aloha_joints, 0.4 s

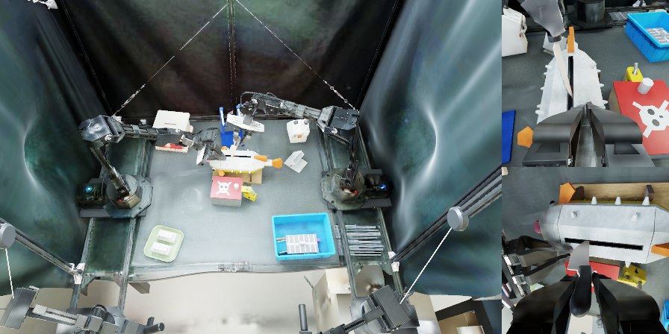R joints -26 12 -8 20 73 69, 130 -9 205, -20 33 -92, -16 -94 -30, 13. L joints 30 -1 43 -95 32 119, 110 51 132, -15 -85 -51, -99 17 0, 0. Camera -690 -14 1340, 53 -3 -85, -4 -100 1
[0.523, -0.019, 0.748, -1.655, 0.566, 2.074, 0.00, -0.451, 0.215, -0.145, 0.356, 1.271, 1.199, 0.21]

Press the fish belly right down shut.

[0.525, -0.008, 0.750, -1.647, 0.564, 2.078, 0.00, -0.480, 0.134, -0.038, 0.369, 1.258, 1.163, 0.00]
